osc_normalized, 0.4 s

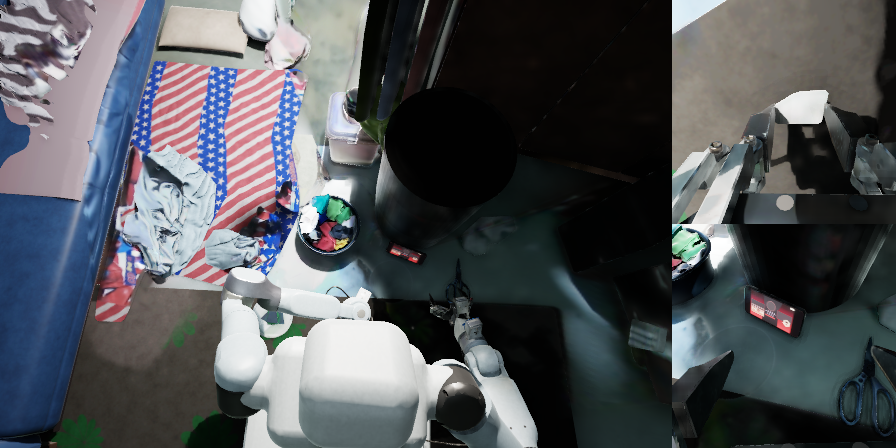R 293 -340 219, 78 20 -59, 26 -97 0, 101. L 189 -31 45, 0 0 -100, -41 -91 0, 37. Camera 58 36 1570, 32 1 -95, 6 -100 1

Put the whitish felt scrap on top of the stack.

[0.000, 0.000, 0.000, 0.000, 0.000, 0.000, -1.00, 0.011, 0.623, 0.021, -0.002, -0.002, 0.253, 0.53]
